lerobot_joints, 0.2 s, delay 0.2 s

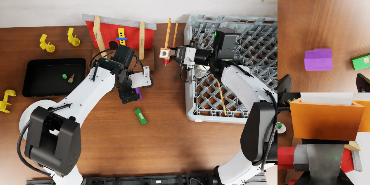R joints 0 107 72 0 -63 -73, 457 -103 200, 37 89 -27, 77 -14 62, 24. L joints -24 110 83 -50 15 51, 351 36 90, 7 -34 -94, -98 -20 0, 75. Camera 70 27 792, 36 -1 -93, -4 -100 0
{"right_j1.pos": -0.5, "right_j2.pos": 107.3, "right_j3.pos": 71.7, "right_j4.pos": -0.2, "right_j5.pos": -63.0, "right_j6.pos": -73.2, "right_grip.pos": 26, "left_j1.pos": -24.5, "left_j2.pos": 110.2, "left_j3.pos": 82.9, "left_j4.pos": -49.8, "left_j5.pos": 15.1, "left_j6.pos": 51.4, "left_grip.pos": 79}

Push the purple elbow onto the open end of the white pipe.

{"right_j1.pos": -0.4, "right_j2.pos": 107.3, "right_j3.pos": 71.8, "right_j4.pos": -0.7, "right_j5.pos": -64.0, "right_j6.pos": -73.5, "right_grip.pos": 13, "left_j1.pos": -24.0, "left_j2.pos": 110.3, "left_j3.pos": 83.1, "left_j4.pos": -49.8, "left_j5.pos": 14.8, "left_j6.pos": 50.9, "left_grip.pos": 80}
